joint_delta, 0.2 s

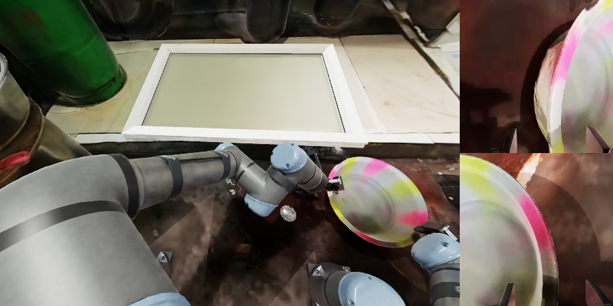R joints -136 -59 -150 -43 105 9, 161 -560 127, 38 -2 -92, -73 -61 -29, 65. L joints -131 -110 -117 -16 63 -48, 288 -292 121, 0 -61 -79, 0 -79 61, 65. Camera 74 0 754, 49 7 -87, 7 -100 -4

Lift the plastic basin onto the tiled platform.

R523432464609493523499 L480444521543509481499
